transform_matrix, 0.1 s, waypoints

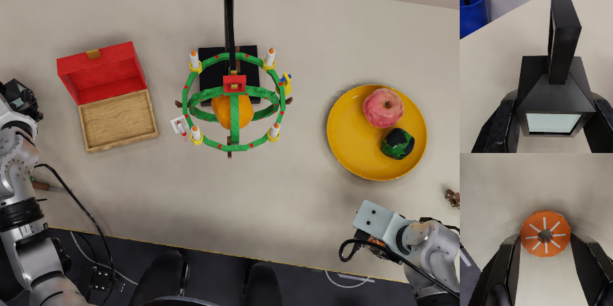R 226 -277 15, 6 17 -98, 95 -32 0, 40. L 344 426 68, 69 49 -53, 65 -74 17, 42. Camera 136 -17 828, 23 5 -97, 19 -98 0
right matrix: 0.312 0.948 0.059 0.226 0.932 -0.318 0.172 -0.277 0.182 0.001 -0.983 0.015; gripper: 0.040
left matrix: 0.308 0.652 0.693 0.344 0.460 -0.740 0.491 0.426 0.833 0.167 -0.527 0.068; gripper: 0.042

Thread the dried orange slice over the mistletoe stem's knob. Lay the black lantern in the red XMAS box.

right matrix: 0.318 0.947 0.055 0.225 0.930 -0.322 0.176 -0.276 0.184 -0.004 -0.983 0.014; gripper: 0.000
left matrix: 0.255 0.766 0.590 0.339 0.665 -0.582 0.468 0.411 0.702 0.274 -0.658 0.074; gripper: 0.000
